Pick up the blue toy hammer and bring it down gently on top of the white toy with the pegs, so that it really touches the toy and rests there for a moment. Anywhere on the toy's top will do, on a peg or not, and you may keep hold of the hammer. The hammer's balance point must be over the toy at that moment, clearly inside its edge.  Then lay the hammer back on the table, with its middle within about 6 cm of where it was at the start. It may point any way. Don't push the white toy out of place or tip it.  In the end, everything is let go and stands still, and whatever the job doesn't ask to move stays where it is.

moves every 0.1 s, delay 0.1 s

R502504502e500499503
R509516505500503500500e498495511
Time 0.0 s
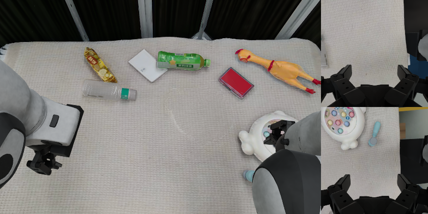C568 R563641270500600501489501401085e551556152 L443643280499600497485497401085e427557165

R519534510500505500500e497490523
R530556511499509500500e497485539
R540576509498512500500e499481554
R546589504497514501500e503479566
R548595496496514501500e508481573
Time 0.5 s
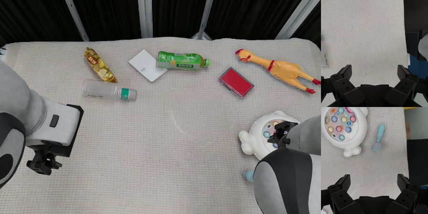C568 R571654273500600504480504402085e551553160 L443643280499600497485497401085e427557165

R546594487496514500500e513485574
R541587480496513500500e516490570
R534575476497511500500e518494562
R527559476498509500500e517498549
R518541481498506500500e513500534
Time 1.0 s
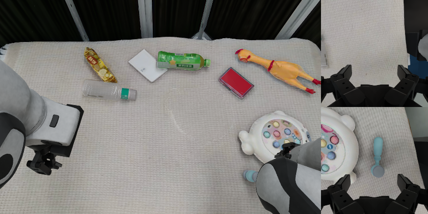C568 R586685269500600501463501407085e554549182 L443643280499600497485497401085e427557165

R510523488499503500500e508500520
R505511493
R502505496
R502503497
R501503496
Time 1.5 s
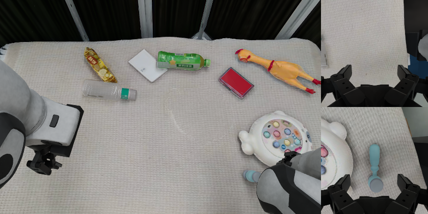C568 R589692265500600501459500409085e557548189 L443643280499600497485497401085e427557165

R501503496
R501503496
R501503497
R501502498
hold
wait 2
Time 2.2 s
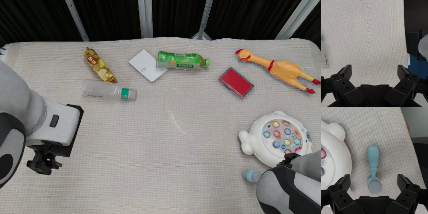C568 R589693264500600501459500409085e557548190 L443643280499600497485497401085e427557165

hold
R503512499499499500471
R507523498499500500471
R508534497499500500474
R508539496499500500490
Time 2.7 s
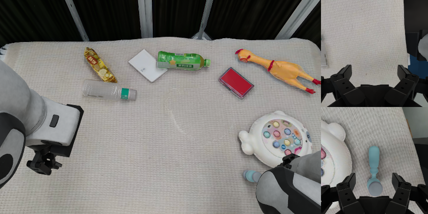C568 R590695264500600501459501409061e558549192 L443643280499600497485497401085e427557165

R506538497
R505530498
R504524500
R504517502
R505514504
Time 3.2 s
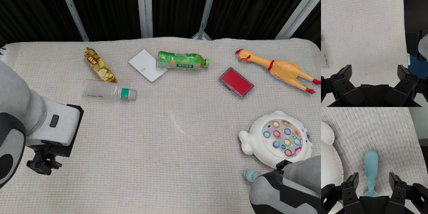C568 R591707262500600500460501409056e564551205 L443643280499600497485497401085e427557165

R505512505
R505510505
R505510505
R505511505
R505511505
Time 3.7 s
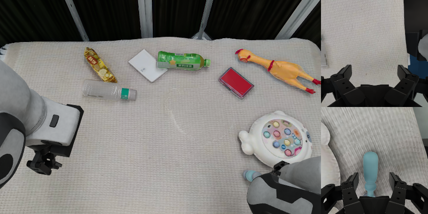C568 R591711262500600501460501408056e567553210 L443643280499600497485497401085e427557165

R505508504
R505506504
R505503504
R505501505
R505501505
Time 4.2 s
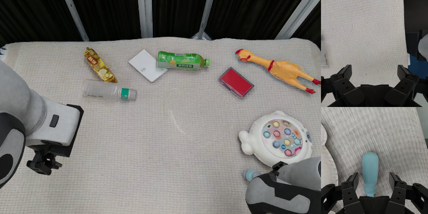C568 R591713262500600500460500408056e568554213 L443643280499600497485497401085e427557165

R505501504
R505501503
R504502501
R502501500
hold
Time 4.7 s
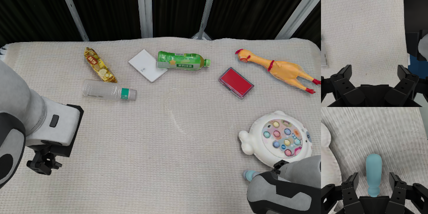C568 R592713264500600501459501409056e568554214 L443643280499600497485497401085e427557165

hold
hold
hold
hold
hold
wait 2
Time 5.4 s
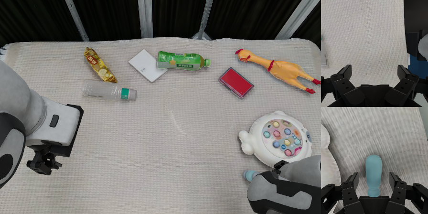C568 R592713263500600500459500409056e569554214 L443643280499600497485497401085e427557165

hold
R499499501500500500460
R499499501500500500460
R499499500500500500460
R500499500500500500463
R500500500500501500474
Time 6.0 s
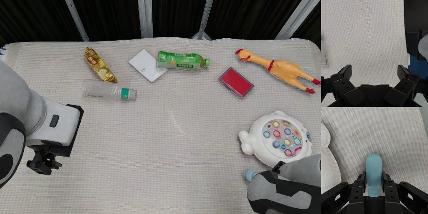C568 R592713264500600500460500408026e569554214 L443643280499600497485497401085e427557165

R500500500500501500474
R500500500500501500474
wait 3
R500485500
R499469500
R500447501
R500428502501500498490
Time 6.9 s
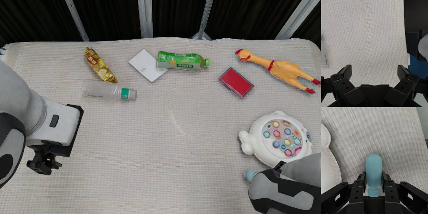C568 R592711263499600498459498409026e567553211 L443643280499600497485497401085e427557165

R508427516500500494490
R515433529499501490490
R520457539498501489490
R522480544497501490490
R524499544496501491490
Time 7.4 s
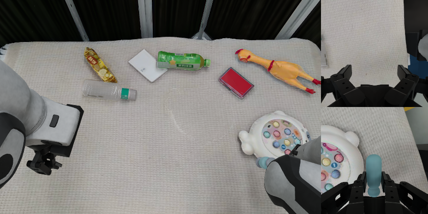C568 R596687272508600498460501408026e558549193 L443643280499600497485497401085e427557165

R519509532496501495490
R519516533496501496490
R518516532496501496490
R518514533496501495490
R516512531496501496490
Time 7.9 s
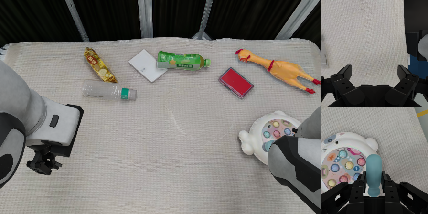C568 R603686284516599494460501408026e562550202 L443643280499600497485497401085e427557165

R512511527497501497490
R510511522498501497490
R508511518498501497490
R506510515
R504509514
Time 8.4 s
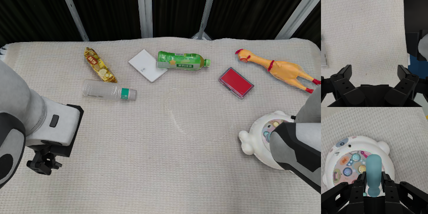C568 R607688292521597491460500408026e566553211 L443643280499600497485497401085e427557165

R503509514499501499490
R503509513
R503510513499501498490
R501509511
R499508508
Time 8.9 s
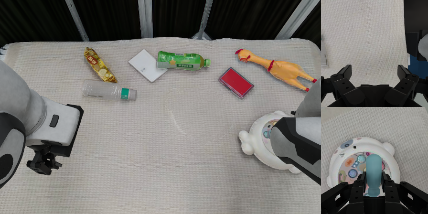C568 R609689295522597490459500409026e568554214 L443643280499600497485497401085e427557165

R498507506
R497507505
R497506505
R497506505
R498506504
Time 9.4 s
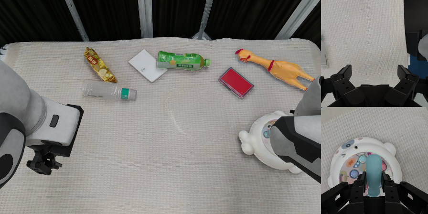C568 R609690296523597490459500409026e568555215 L443643280499600497485497401085e427557165

R499505503
R501503501
R502501500
R502499500
R502498499
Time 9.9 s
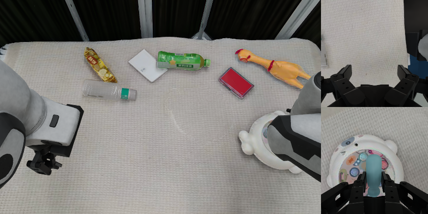C568 R609691297523597489459500409026e569555217 L443643280499600497485497401085e427557165

R501498499
hold
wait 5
R500505499
R500510499
R500513499
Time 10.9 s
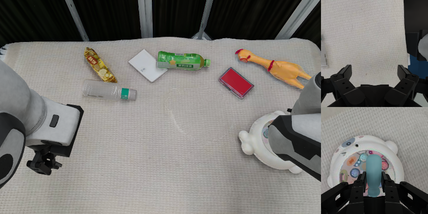C568 R609691297523597489459500409026e569556217 L443643280499600497485497401085e427557165

R500514500
R500516500
R500516501
R500517501
R501515502
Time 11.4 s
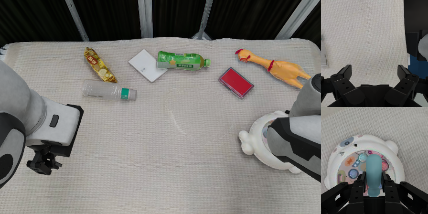C568 R609694296523597489460499409026e570556218 L443643280499600497485497401085e427557165

R501514502
R501514502
R502511502
R502509502
R502507502
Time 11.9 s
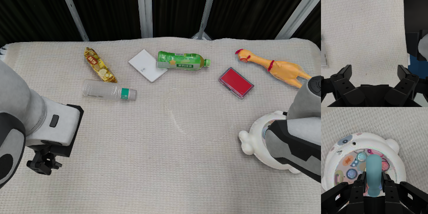C568 R609697296523597489460499409026e571557220 L443643280499600497485497401085e427557165

R502507502
R502507502
R502507501
R501505501
R500503501
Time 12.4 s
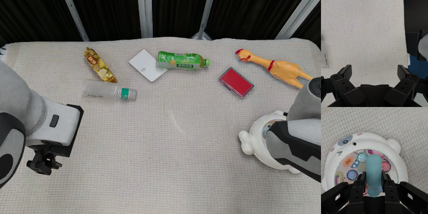C568 R610698297523597490459500409026e571558221 L443643280499600497485497401085e427557165

R499502501
R498501501
R498501501
R498501501
R498501501
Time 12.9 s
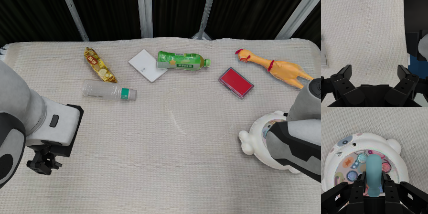C568 R610698297523597490459500409026e571558221 L443643280499600497485497401085e427557165

hold
hold
hold
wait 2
R500485499
R499471497
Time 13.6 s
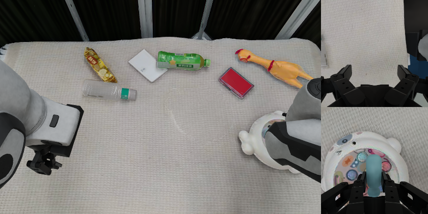C568 R609699297523597490459500409026e571558221 L443643280499600497485497401085e427557165

R492466484501500503490
R485464470502499505490
R479467459502498506490
R475474448502498507490
R473481442502499507490
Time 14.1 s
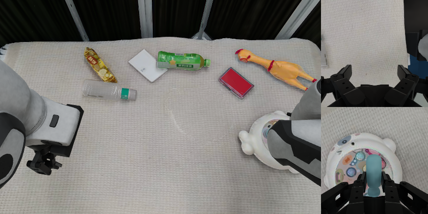C568 R607692294520598491458501409026e568555215 L443643280499600497485497401085e427557165

R473486441503499507490
R474490442504498507490
R475493442505498508490
R477494443505498507490
R481506451505498506490
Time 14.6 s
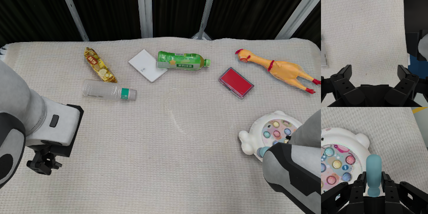C568 R598691277511599493458498409026e562550201 L443643280499600497485497401085e427557165

R484518459504499505490
R486527467504499505490
R491533476503499504490
R495534485502499503490
R499533491
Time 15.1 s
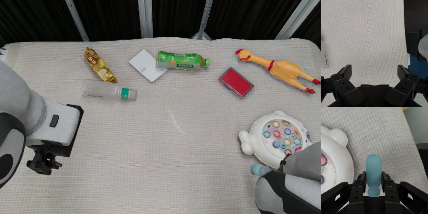C568 R592699265507600498458501409026e561549198 L443643280499600497485497401085e427557165

R502530494
R504521495
R505517496
R506512498
R506510499
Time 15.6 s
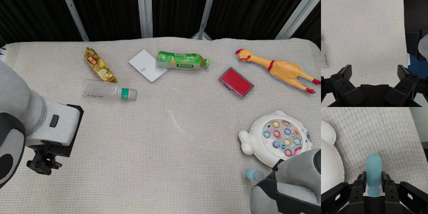C568 R591708264505600498459500409026e566552207 L443643280499600497485497401085e427557165

R505510499
R505509499
R505509499
R504509499
R504508499
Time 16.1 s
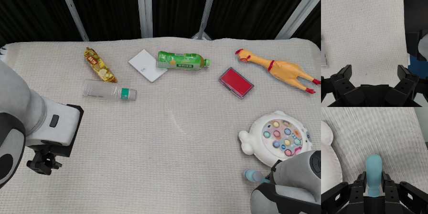C568 R591712264505600498459500409026e569553212 L443643280499600497485497401085e427557165

R503505499
R503502499
R503500500
R502499500
R502499500
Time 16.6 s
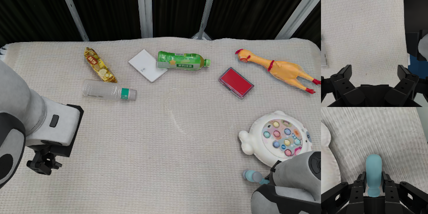C568 R592713264505600498459500409026e570554214 L443643280499600497485497401085e427557165

R502500499
R502500499
hold
R501500499500500500530
R501500499500500500530
R500500499500500500530
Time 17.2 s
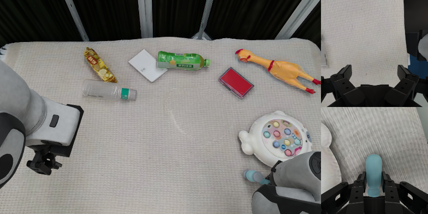C568 R592713264505600498459500409031e570554214 L443643280499600497485497401085e427557165

R500499499500500500520
R500499499500500500507
hold
R499484500
R499470500
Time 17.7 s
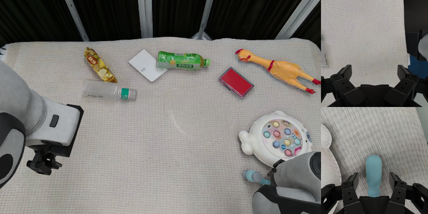C568 R592713264505600498459500409056e569554212 L443643280499600497485497401085e427557165

R499447500
R499428498
R499415497
R496409495
R492432494
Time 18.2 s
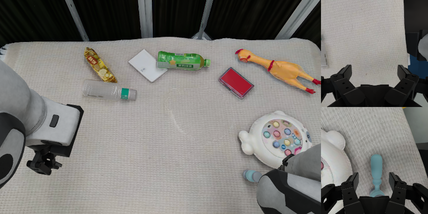C568 R595697265506600496457499410056e561550198 L443643280499600497485497401085e427557165

R488458495502497501500
R486482495501497502500
R485498494500497504500
R486503494499497504500
R486502495499498504500
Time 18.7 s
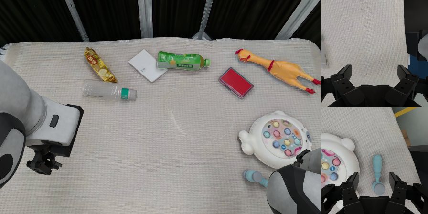C568 R595683265509600498458502409056e552549182 L443643280499600497485497401085e427557165

R489500497499498503500
R493498499
R497497499
R500496500
R501496500
